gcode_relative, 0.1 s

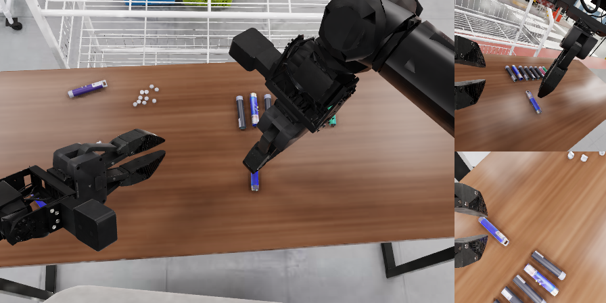R 411 -119 95, -15 22 -96, 60 -75 -27, 27. L 424 46 151, 48 -73 -49, -67 6 -74, 19. Camera 145 -10 901, 34 -6 -94, -6 -100 5

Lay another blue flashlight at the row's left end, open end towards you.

T1 G91 G1 X2.1 Y1.7 Z0.3 A-0.3 B0.2 C-7.5 S27.8
T2 G91 G1 X0.7 Y0.6 Z0.2 A-0.1 B0.3 C0.5 S19.6
